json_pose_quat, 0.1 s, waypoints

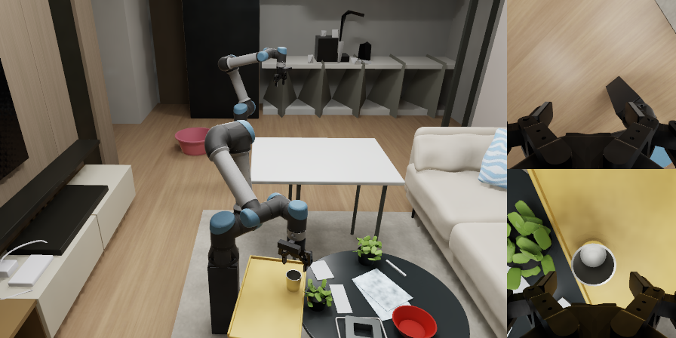R 320 -1057 -467, 0 0 -100, -86 50 0, 85. L 331 857 -190, -3 3 -100, -66 -75 0, 85. Camera 172 -2320 619, -2 89 -45, 100 2 0
{"right": {"position": [0.320, -1.057, -0.467], "rotation": [0.000, 0.499, -0.867, 0.002], "gripper": 0.085}, "left": {"position": [0.331, 0.857, -0.190], "rotation": [0.010, -0.934, 0.355, 0.020], "gripper": 0.085}}

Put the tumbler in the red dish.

{"right": {"position": [0.319, -1.056, -0.474], "rotation": [0.003, 0.498, -0.867, 0.000]}}
